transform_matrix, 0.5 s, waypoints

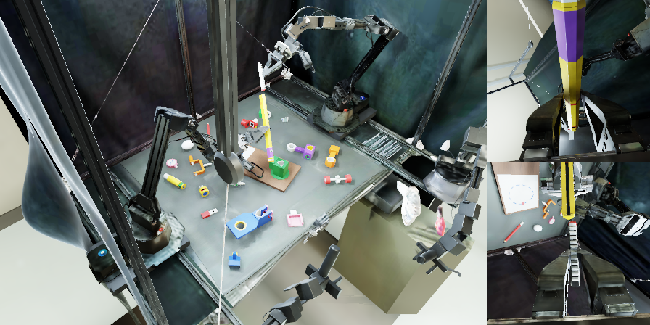R 107 -123 352, 2 76 -65, -44 59 68, 7. L 6 -42 209, -46 -80 38, 46 -58 -67, 21. Camera -682 661 1017, 54 -46 -71, -66 -75 0
right matrix: -0.899 -0.437 0.017 0.107 -0.272 0.589 0.761 -0.123 -0.343 0.680 -0.648 0.352; gripper: 0.007
left matrix: -0.758 0.462 -0.460 0.006 0.134 -0.580 -0.803 -0.042 -0.638 -0.671 0.378 0.209; gripper: 0.021

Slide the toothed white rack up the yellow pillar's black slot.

right matrix: -0.898 -0.439 0.017 0.098 -0.275 0.593 0.757 -0.122 -0.343 0.675 -0.653 0.339; gripper: 0.000
left matrix: -0.758 0.462 -0.460 0.006 0.134 -0.581 -0.803 -0.043 -0.639 -0.670 0.379 0.209; gripper: 0.000
